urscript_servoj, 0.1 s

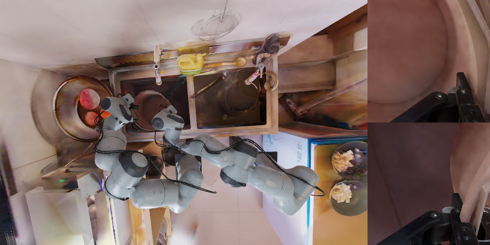R joints 60 67 2 -62 -13 131 76, 396 401 230, 14 -1 -99, 15 99 1, 8. L joints 56 44 -14 -108 17 145 41, 445 671 232, -6 -5 -100, 20 98 -6, 9. Camera 436 202 1314, -12 8 -99, -5 -100 -8
servoj([1.0511, 1.1704, 0.0330, -1.0789, -0.2250, 2.2854, 1.3338]) # right
rq_move(232) # right
servoj([0.9842, 0.7602, -0.2464, -1.8928, 0.2941, 2.5290, 0.7227]) # left
rq_move(230) # left

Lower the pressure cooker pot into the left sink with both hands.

servoj([1.0398, 1.2195, 0.0259, -1.0674, -0.2227, 2.3050, 1.3363]) # right
rq_move(255) # right
servoj([0.9319, 0.8183, -0.2112, -1.8836, 0.3143, 2.5928, 0.6535]) # left
rq_move(254) # left
